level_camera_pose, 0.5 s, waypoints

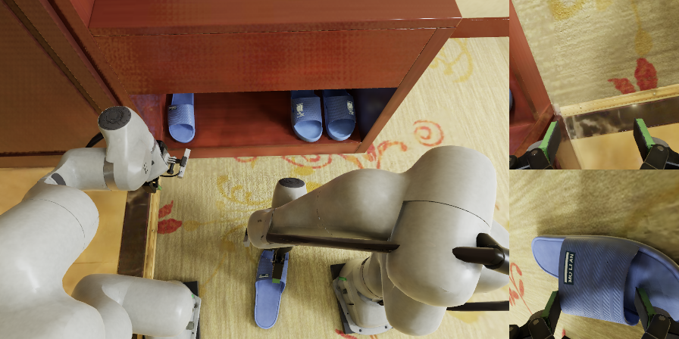R 69 1045 102, -9 82 -57, 14 57 81, 87. L -287 897 371, 2 100 3, -15 3 -99, 87. Camera 1086, 0 92 40, 100 0 0
R517761276491582443514557581087 L428724343502600503485503401087

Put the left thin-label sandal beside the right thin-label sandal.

R517761276490582443514557581087 L396705331520598506489509401087
